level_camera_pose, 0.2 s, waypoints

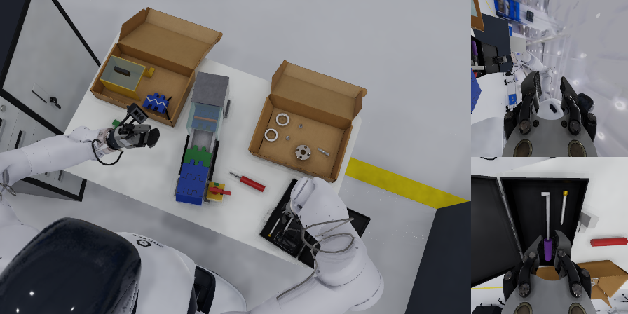R 193 1249 117, -11 98 -18, -84 1 54, 17. L -234 1049 350, 91 -40 4, -40 -87 30, 38. Camera 1321, 1 97 25, 100 -1 0
R548812279489598482416501554017 L441762337591460504460413530038

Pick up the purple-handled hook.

R548815278495600493416500554016 L441762338591459504460413530039
